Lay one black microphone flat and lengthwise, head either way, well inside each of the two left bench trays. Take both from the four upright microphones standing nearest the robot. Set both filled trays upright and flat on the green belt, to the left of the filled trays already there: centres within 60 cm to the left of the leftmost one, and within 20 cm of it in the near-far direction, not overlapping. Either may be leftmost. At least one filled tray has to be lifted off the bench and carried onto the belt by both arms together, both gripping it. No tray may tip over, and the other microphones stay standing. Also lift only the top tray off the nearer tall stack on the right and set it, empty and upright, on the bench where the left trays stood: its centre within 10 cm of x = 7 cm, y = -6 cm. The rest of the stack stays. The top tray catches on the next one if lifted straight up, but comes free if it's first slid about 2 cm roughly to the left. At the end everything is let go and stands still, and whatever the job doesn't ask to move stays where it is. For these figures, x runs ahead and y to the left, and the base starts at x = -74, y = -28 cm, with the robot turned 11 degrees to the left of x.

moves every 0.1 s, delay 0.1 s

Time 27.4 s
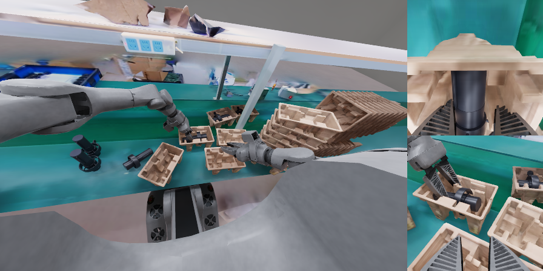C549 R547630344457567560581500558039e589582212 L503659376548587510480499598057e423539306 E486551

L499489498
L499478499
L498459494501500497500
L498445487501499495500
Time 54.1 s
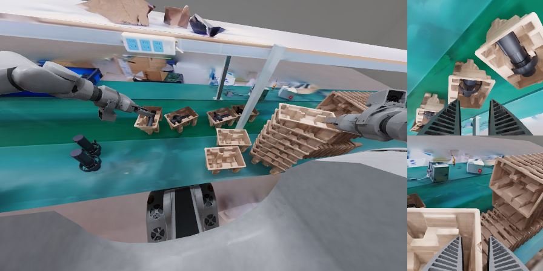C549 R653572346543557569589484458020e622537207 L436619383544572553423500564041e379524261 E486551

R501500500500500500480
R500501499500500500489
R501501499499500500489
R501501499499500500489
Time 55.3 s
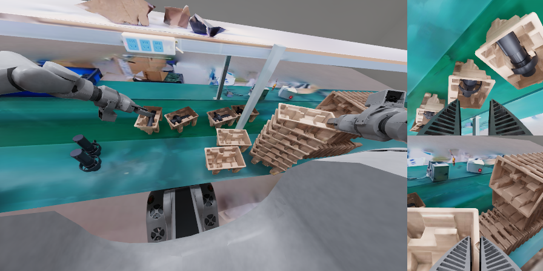C549 R653573345543558569589484458012e622537207 L436619383544572553423500564041e379524261 E486551

R490499502
R485499503
R486494504
R489490504
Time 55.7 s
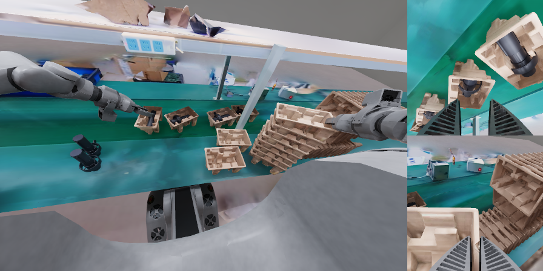C549 R649572345543558569589484458012e623534208 L436619383544572553423500564041e379524261 E486551

R495466503
R497445502e510463507
R494438499501498501490e507460504
R488441497501497502490
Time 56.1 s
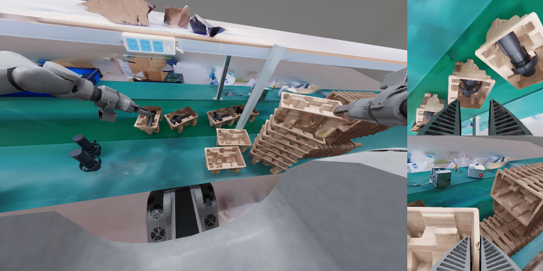C549 R647553346542557570590485458012e625528209 L436619383544572553423500564041e379524261 E486551

R463469491505489507490
R440496486507482512490
R430505482508480515490
R430505482508480516490
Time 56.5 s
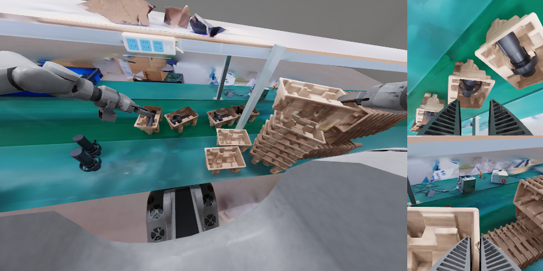C549 R626547341518557580598500478012e621532205 L436619383544572553423500564041e379525261 E486551

R429508485505480516490
R431511489504480514490
R430517494502480511490
R431521498501481508490e490523503
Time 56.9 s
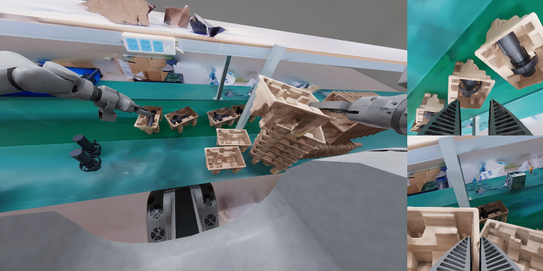C549 R597553336483554582598521507012e615550205 L436619383544572553423500564041e379524261 E486551

R432526503501483504490e491517501
R434531505501484502490
R436533510502485499490
R437534513503486497490e497523518
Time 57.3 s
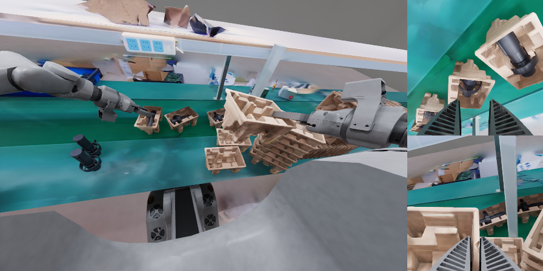C549 R571567338463554576593524529012e613560210 L436619383544572553423500564041e379525261 E486551

R440536516503487495490e497520517
R439537517503487495490
R441537519504487494490
R442534519506488495490e500519527
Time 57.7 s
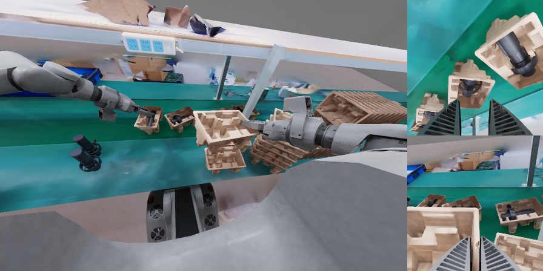C549 R548586343454556569588516545012e612569219 L436619383544572553423500564041e379525261 E486551

R442534520506488495490e503512526
R441536517504488495490e507511534
R446539519504491495490
R448540521505493495490
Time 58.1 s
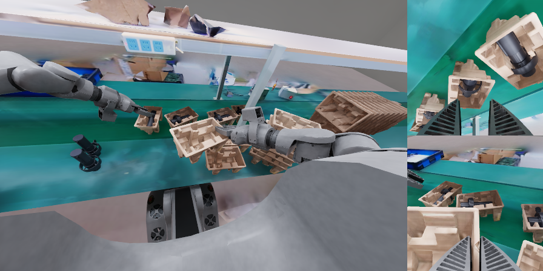C549 R525604349448557564581508558012e611576231 L436619383544572553423500564041e379524261 E486551

R452543521505497496490
R456544523505500496490
R464548523504509497490
R471551524504516499490
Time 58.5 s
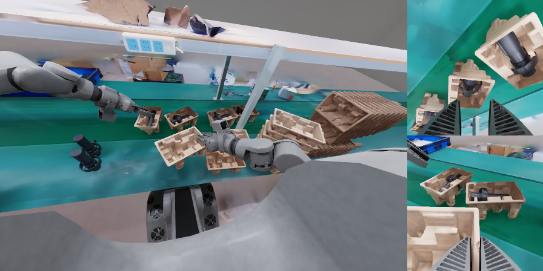C549 R507627354454559566582501557012e604584240 L436619383544572553423500564041e379524261 E486551

R476549520502519501490
R481549517501520502490e440526484
R487535512501513502490
R491522507501506502490
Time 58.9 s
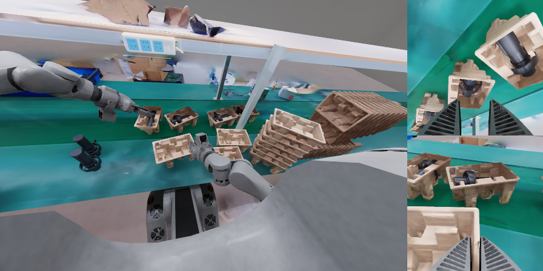C549 R500648358470559575593500537012e588594237 L436619383544572553423500564041e379524261 E486551

R497509506501503501490
R497504503
R497498503501500501525
R497496503502500501525
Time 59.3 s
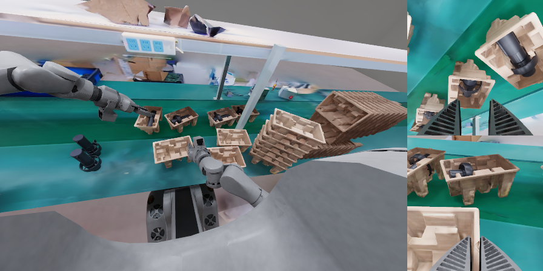C549 R500652359472559576594500534014e584595236 L436619383544572553423500564041e379524261 E486551

R497495503502500501522
R497497502501500501505
R497497501
R497496501
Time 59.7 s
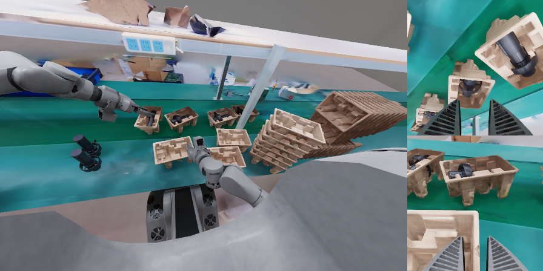C549 R500652359472558577594500534033e584595236 L436619383544572553423500564041e379524261 E486551

R497497501
R498498501
R499498501
hold
hold
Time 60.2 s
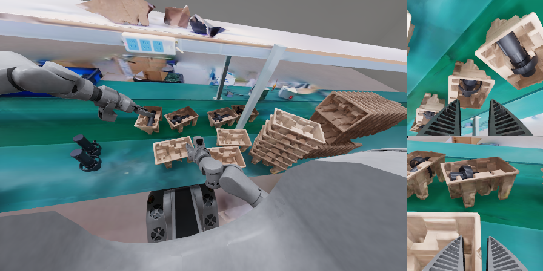C549 R500651359472557577594501534033e585595236 L436619383544572553423500564041e379524261 E486551

hold
R502486495
R504472491
R507460485
R508453481
R506464485e491497482
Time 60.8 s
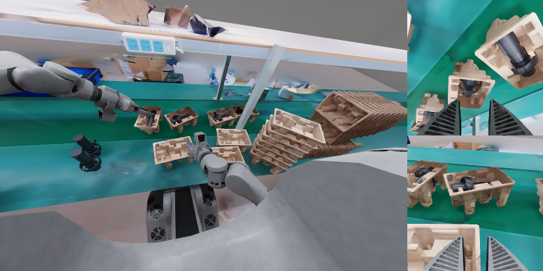C549 R501635355471557577594501534033e585594233 L436619383544572553423500564041e379524261 E486551

R504478489e487498482
R502493493
R502499497
R502501499
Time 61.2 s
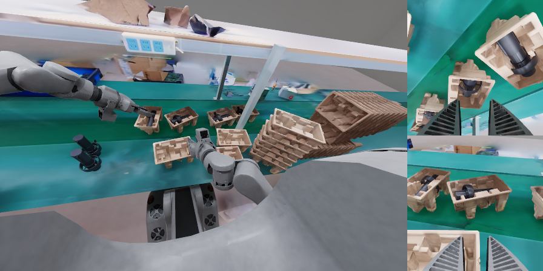C549 R502630352471557577594501534033e582593229 L436619383544572553423500564041e379524261 E486551

R502501500
R502501500
R502501500
R502501500
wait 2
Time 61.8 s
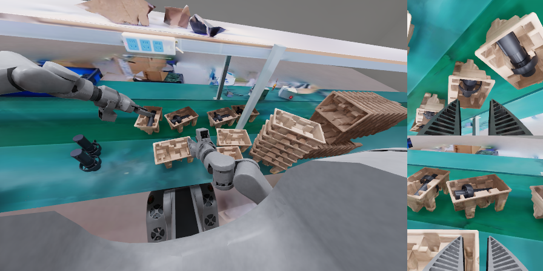C549 R502630352472557577594501534033e582593229 L436619383544572553423500564041e379524261 E486551

hold
hold
hold
hold
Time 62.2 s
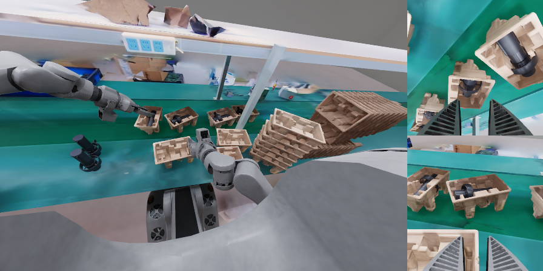C549 R502630352472557577594501534033e582593229 L436619383544572553423500564041e379524261 E486551

hold
hold
hold
hold
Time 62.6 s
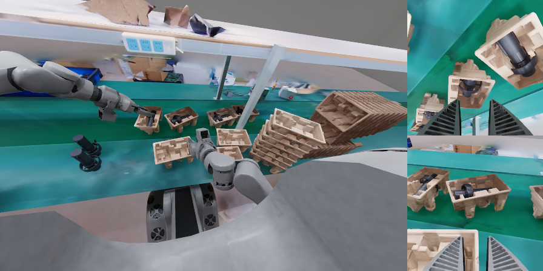C549 R502630352472557577594501534033e582593229 L436619383544572553423500564041e379524261 E486551

hold
hold
hold
hold
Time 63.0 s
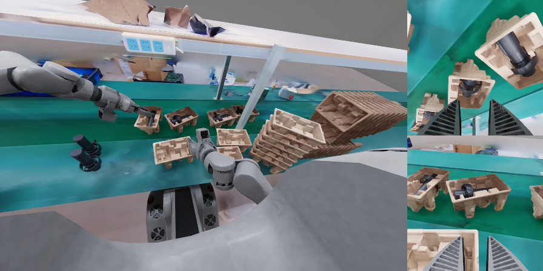C549 R502630352472557577594501534033e582593229 L436619383544572553423500564041e379524261 E486551

done
